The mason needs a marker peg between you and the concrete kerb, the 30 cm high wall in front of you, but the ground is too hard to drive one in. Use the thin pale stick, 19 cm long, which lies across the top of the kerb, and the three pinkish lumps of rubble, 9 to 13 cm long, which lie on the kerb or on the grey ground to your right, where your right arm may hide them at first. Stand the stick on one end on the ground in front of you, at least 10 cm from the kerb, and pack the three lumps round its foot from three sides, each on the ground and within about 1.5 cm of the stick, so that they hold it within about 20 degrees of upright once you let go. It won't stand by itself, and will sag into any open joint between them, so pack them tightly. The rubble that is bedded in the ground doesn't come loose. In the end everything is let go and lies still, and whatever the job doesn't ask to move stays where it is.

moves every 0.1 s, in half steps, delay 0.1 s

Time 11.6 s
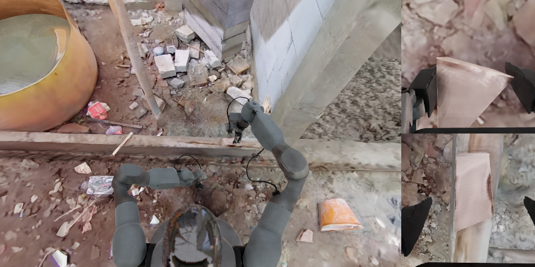C564 R551802382482598499496500600092e594702303 L506876330531594515540501408064e416746303

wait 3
R502522500500498500500 L500520500
R506546499500496500500 L498540500
R509566495500496498500 L496558499
R511568492 L494562501
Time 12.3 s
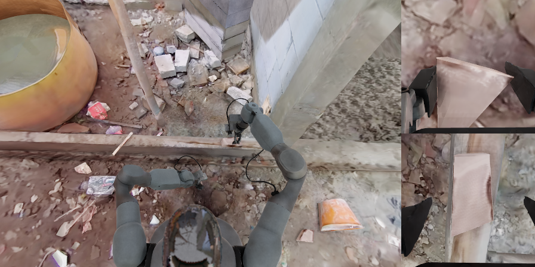C564 R552809383482598499493500600092e594705303 L507882330532594514540501408064e419749302

R501560494 L496548503
R497558496 L494534503
R495554497 L496524503
R497554496 L498522500
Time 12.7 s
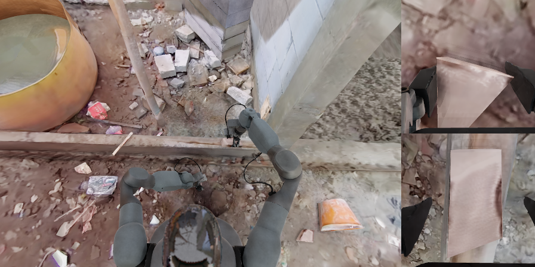C564 R551819382482598499493500600092e592710304 L506890330531594515540501408064e423754301

R500534498 L498516500
R502518498 L498510500
R504506501500500500460 L498506500498500500514
R504504499500500500460 L500502498498500500514
